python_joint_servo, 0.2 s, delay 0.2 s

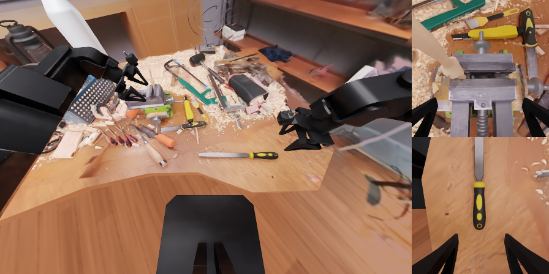R joints -82 67 100 -122 -69 31 59, 399 -220 132, 2 27 -96, 100 -2 2, 54. L joints 60 -37 -41 41 53 -88 -51, 646 287 116, 10 -63 -77, -99 -15 0, 99. Torso joints 100. Base. Camera 216 26 465, 51 0 -86, 0 -100 0
right.servo_j([-1.438, 1.161, 1.749, -2.123, -1.207, 0.544, 1.026])
right.gripper.move(0.054)
left.servo_j([1.052, -0.653, -0.714, 0.713, 0.929, -1.538, -0.886])
left.gripper.move(0.099)
torso.move(0.100)
base.move(0.000, 0.000, 0.000)

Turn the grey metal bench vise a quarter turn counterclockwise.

right.servo_j([-1.438, 1.164, 1.748, -2.124, -1.209, 0.545, 1.027])
right.gripper.move(0.055)
left.servo_j([1.048, -0.644, -0.731, 0.724, 0.831, -1.515, -0.768])
